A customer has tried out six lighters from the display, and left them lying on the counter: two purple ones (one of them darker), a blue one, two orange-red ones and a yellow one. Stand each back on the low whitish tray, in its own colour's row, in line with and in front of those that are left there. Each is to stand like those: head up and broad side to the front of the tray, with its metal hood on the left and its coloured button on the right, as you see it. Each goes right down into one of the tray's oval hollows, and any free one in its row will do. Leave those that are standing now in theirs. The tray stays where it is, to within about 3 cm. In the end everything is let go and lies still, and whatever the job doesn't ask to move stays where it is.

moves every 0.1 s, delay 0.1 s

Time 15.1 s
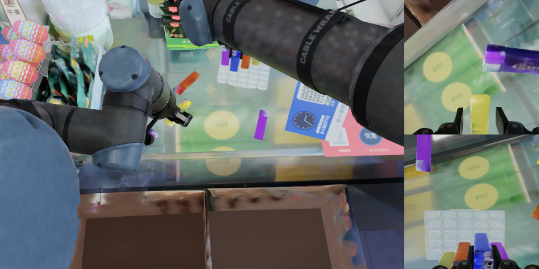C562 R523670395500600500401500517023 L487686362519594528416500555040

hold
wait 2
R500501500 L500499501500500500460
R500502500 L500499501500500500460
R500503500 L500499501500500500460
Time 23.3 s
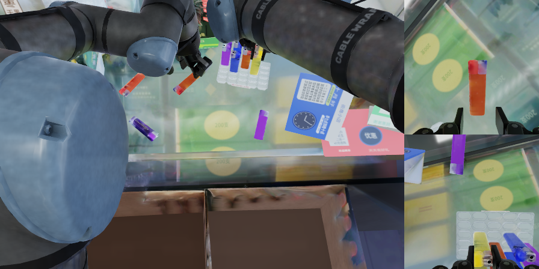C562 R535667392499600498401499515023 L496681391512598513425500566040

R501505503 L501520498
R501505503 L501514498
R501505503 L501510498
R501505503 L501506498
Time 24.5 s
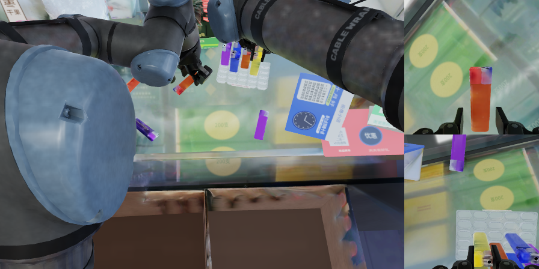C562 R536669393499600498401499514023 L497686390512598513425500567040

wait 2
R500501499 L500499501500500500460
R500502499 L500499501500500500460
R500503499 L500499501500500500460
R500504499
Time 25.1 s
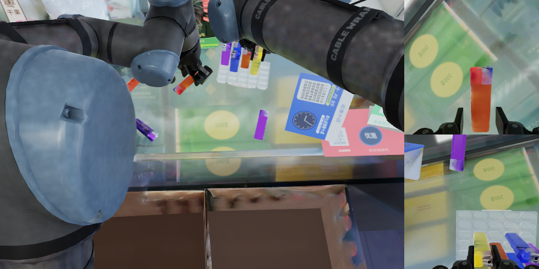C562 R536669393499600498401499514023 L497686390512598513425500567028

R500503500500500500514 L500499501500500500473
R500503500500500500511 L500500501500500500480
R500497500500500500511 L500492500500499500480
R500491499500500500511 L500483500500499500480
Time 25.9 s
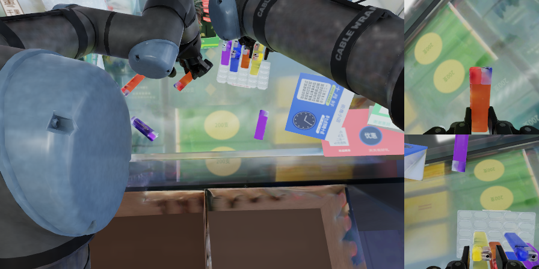C562 R535664393498600499401498510033 L497678390514599510420505560021

R474424479515463517500 L506422487474445483490
R470426473519455519500 L508426485467435481490
R465442470526449520507 L509443483460428483490
R463457467530445521507 L510459482454424484490
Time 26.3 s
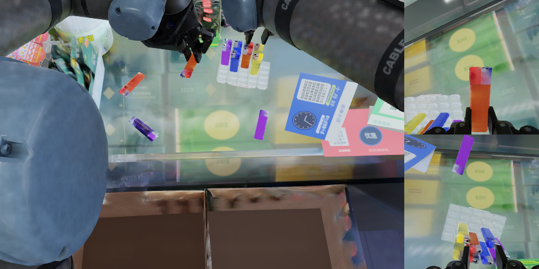C562 R529646388482598508404484479033 L499660387527596498405527515021

R462472466534445519507 L510474482450425488490
R462483465537446518507 L510484482447427490490
R465489467537451515500 L509492484448434494490
R467493469537456513500 L508496485450441496490
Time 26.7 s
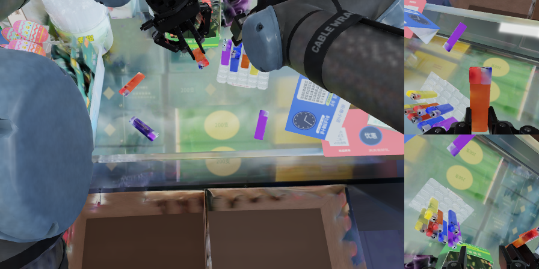C562 R522641381462591519423481439040 L501654383542589483417530453021

R474495475531466509500 L506497489458454498490
R479496479526473507500 L505498491466464499490
R486497486517483504500 L503499495477477500490
R491497491511489503500 L502499497486486500490
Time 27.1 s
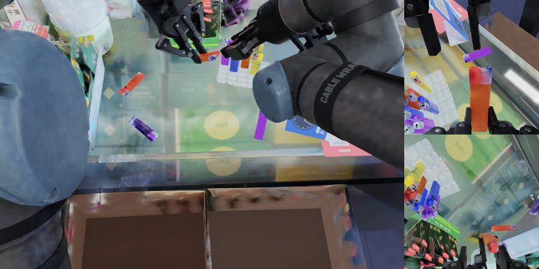C562 R515640375446579529449496414040 L503653380555579472448506415021

R495498494506494502500 L501500498492493500490
R497498497503497501500 L501500499496496500490
R498499498
R498499499
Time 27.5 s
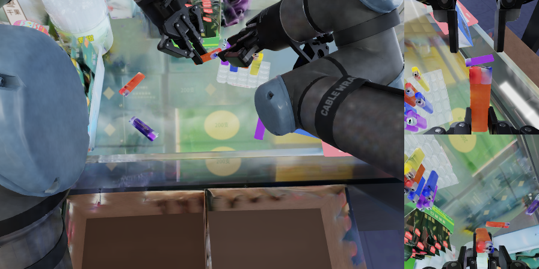C562 R514639374443577530453500412040 L503653379557577470453500412021

R498499499
R499499499
hold
hold
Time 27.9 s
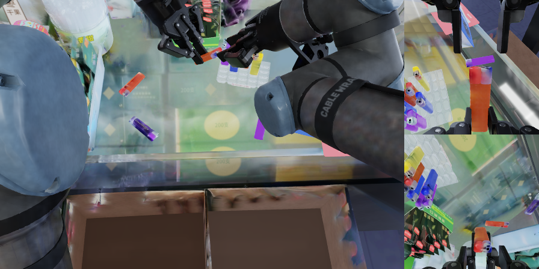C562 R513639373443577530454500411040 L503653379557576470454500411021

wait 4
R498504501
R495507502
R490513505
R486518507
R485519507
R486518508
R489513506
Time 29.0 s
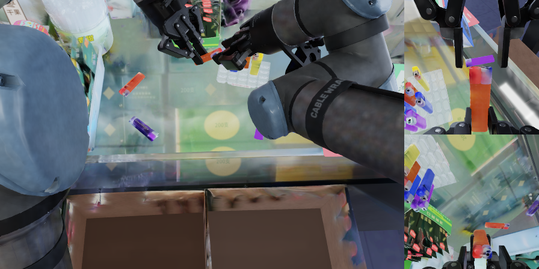C562 R510643374443577530454500411040 L503654379557577470454500411021

R493509504
R496505503500499500460
R498503502500499500460
R499501502500499500460
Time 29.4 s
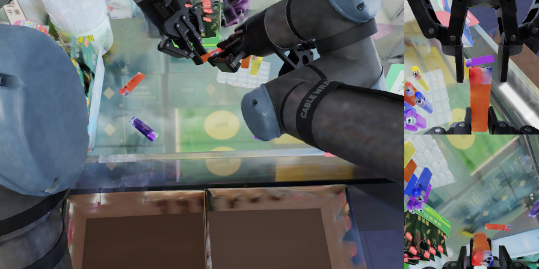C562 R509645375443577529454500411040 L503654379557577470454500411021

hold
R500501501500500500473 L500499500500500500520
R500501500500500500478 L500499501500500500520
R502501501497503499478 L497494502501501500520
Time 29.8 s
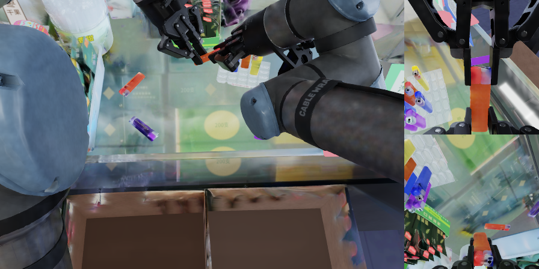C562 R508645375443577529454500411023 L503654379557577470454500411021

R504501502495505499478 L493490504501501500520
R510501506486515496490 L483480499507507501516
R516500510478524494490 L473471494513513502500
R524500514469537490490 L465467480523525505500
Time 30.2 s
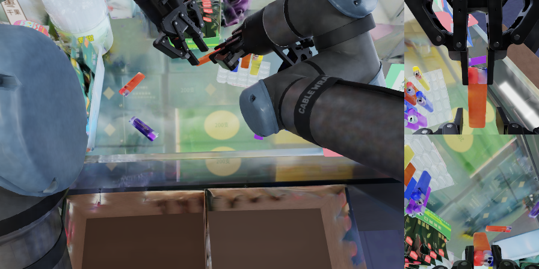C562 R510646376446580527448494415023 L501651379556578471451502413041

R530501517463547487490 L460466467531536508500
R535510520461556483490 L457468452537548512500
R538518521461563480490 L454468442542558515500
R538532522465565478490 L454469436540565518500
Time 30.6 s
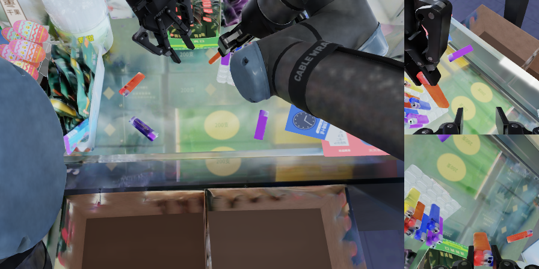C562 R517648381466592518418480446023 L491642371541588477426518435040

R537542522469565476490 L453469433538569520500
R533547521476557478490 L456472436532567521500
R528550520482548480490 L459474440527563522500
R520544515489534485490 L467479452520551519500
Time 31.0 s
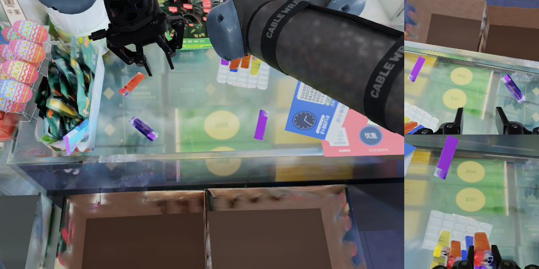C562 R524656386488599506401488492023 L482636357519598489403517483040

R513537511493522490490 L474484463514540516500
R508525507497512494490 L483489476508526511500
R505516504498506497490 L490494486504516507500
R503508502499503498490 L494497492502508504500
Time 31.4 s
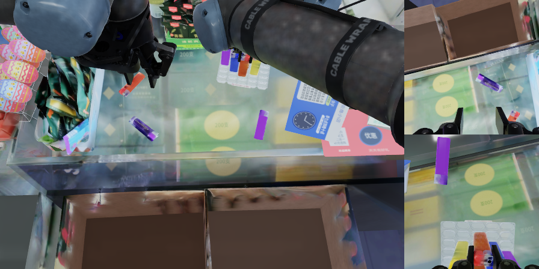C562 R528666389499600500401499515023 L475631347502600499403502522040

R502504501 L497499496501504502500
R502502500 L499500498
hold
hold
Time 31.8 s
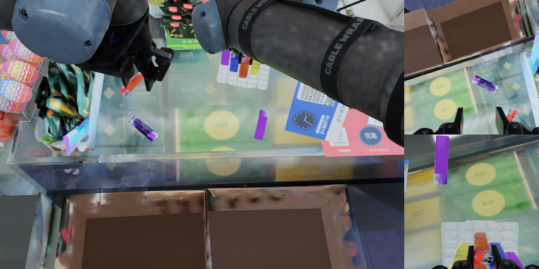C562 R528667389500600500401500517023 L474631346500600500403500525040

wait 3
R500500500
hold
R500500502
R500501502
R500503503
R500504504
R499504504
R499505504
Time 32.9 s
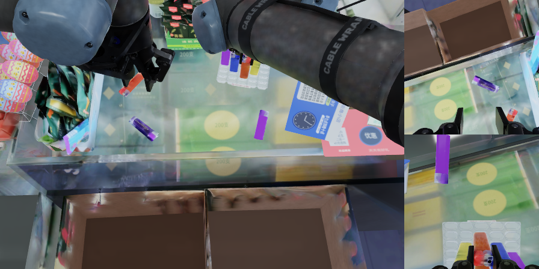C562 R529668390500600499401500517023 L474631346500600500403500526040

R499505504
R499505503
R499504503
R499503502
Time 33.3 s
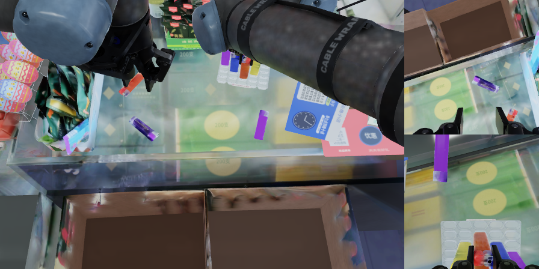C562 R529669390500600500401500517023 L474631346500600500403500526040

R499502501
hold
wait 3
R499502500
R499503500
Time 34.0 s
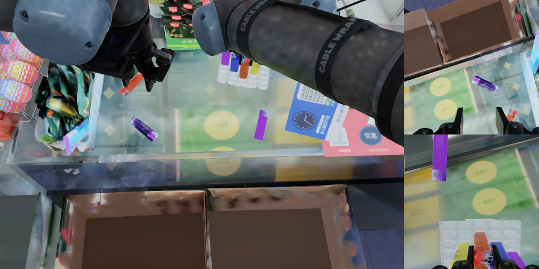C562 R529670391500600500401500517023 L474631346500600500403500526040

R500503500
R500504500
R500503500500500500514
R500502500500500500511
R500496500500500500511
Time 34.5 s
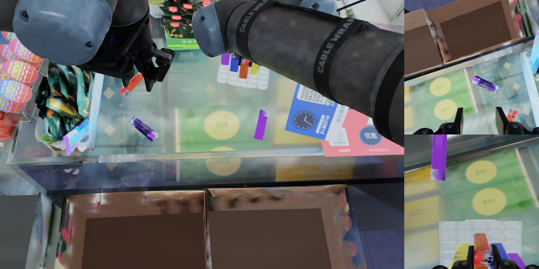C562 R528671391500600500401500517023 L474631346500600500403500526040

R500490500500500500511
R504472498502495503508 L508500501
R507453496504490506500 L516500502
R516431492509477512500 L537501504
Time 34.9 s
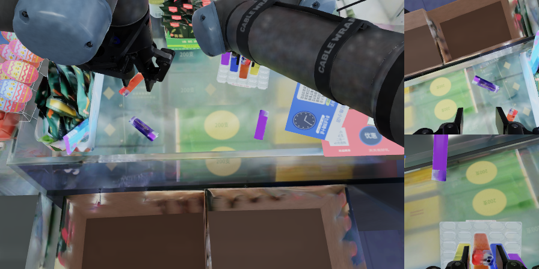C562 R529668391499600500401499515034 L475631346500600500403500526040

R525416487513466517500 L555501505
R534407482521453521500 L577512507
R541402478528444525500 L593523509
R546409475537439525500 L606542510
